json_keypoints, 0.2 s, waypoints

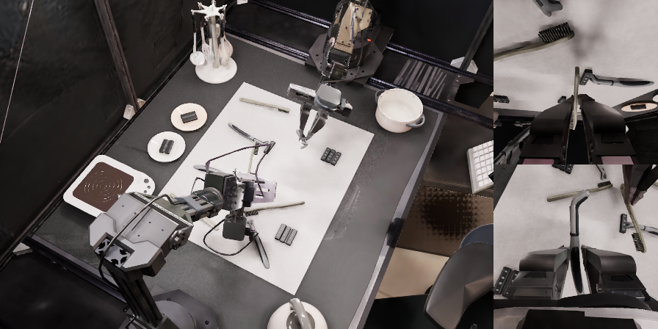R -42 -67 114, 2 63 -77, 93 28 25, 10. L 35 75 59, 21 -61 -76, 94 33 -1, 3. Camera -244 589 989, 27 -49 -83, -88 -48 0
{"right": {"points": [-43.6, -142.8, 207.0, -55.9, -71.1, 110.4, -27.7, -62.5, 118.0]}, "left": {"points": [9.6, 148.6, 150.0, 45.7, 78.7, 58.7, 24.1, 71.2, 58.8]}}

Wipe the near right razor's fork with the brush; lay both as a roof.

{"right": {"points": [-41.9, -138.4, 210.5, -50.5, -59.5, 119.9, -30.7, -61.7, 118.4]}, "left": {"points": [9.6, 148.6, 150.0, 44.3, 78.3, 58.7, 25.5, 71.6, 58.8]}}
